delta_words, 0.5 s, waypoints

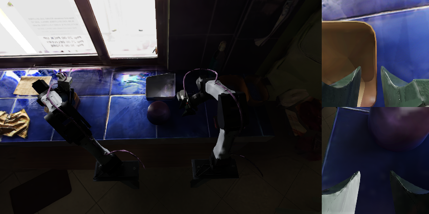R 105 902 469, -79 57 -20, -24 2 97, 47. L -519 880 522, 2 78 63, 99 8 -13, 31. Camera 983, -1 88 48, 100 1 0

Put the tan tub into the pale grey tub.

R right 0 open 1 L right 4 down 21 near 3 tipnear 2 tipright 2 close 5
